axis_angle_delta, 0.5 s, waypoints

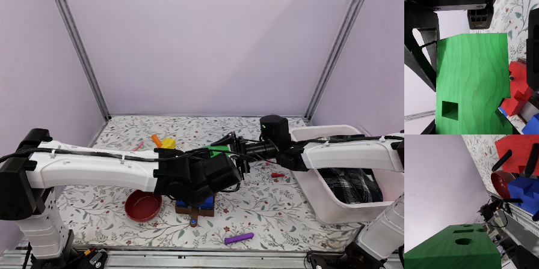R 237 -30 207, -3 97 -23, -45 -22 -86, 93. L 221 17 220, 90 -9 -44, -44 -20 -87, 60. Camera -172 9 649, 77 2 -64, 2 -100 -1

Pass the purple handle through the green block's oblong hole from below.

right position: 0.8 0.3 1.2; rotation: 0.30 -0.74 -0.61 2.7; gripper: 9.5
left position: 0.1 0.0 0.0; rotation: -0.61 0.05 -0.79 0.7; gripper: 1.9
